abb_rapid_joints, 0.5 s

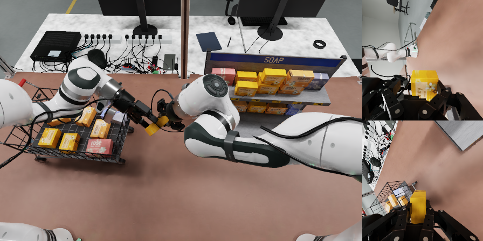R joints 49 14 5 -105 5 149 92, 433 88 320, 24 44 -87, -61 -63 -49, 34. L joints -2 7 -21 -119 -60 103 -149, 409 126 321, -41 -76 -50, 23 44 -87, 89. Camera -6 10 1011, 54 1 -84, 2 -100 0
T_ROB_R: MoveAbsJ [49.0,14.0,5.1,-104.9,5.1,149.4,92.0], vmax, fine, tool0;
T_ROB_R: g_MoveTo 33.9;
T_ROB_L: MoveAbsJ [-1.8,6.7,-21.4,-118.6,-60.1,103.2,-149.0], vmax, fine, tool0;
T_ROB_L: g_MoveTo 89.2;

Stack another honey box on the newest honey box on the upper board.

T_ROB_R: MoveAbsJ [47.0,9.6,3.5,-108.6,7.2,145.4,92.2], vmax, fine, tool0;
T_ROB_R: g_MoveTo 0.0;
T_ROB_L: MoveAbsJ [1.1,6.2,-19.6,-115.0,-54.8,97.1,-145.3], vmax, fine, tool0;
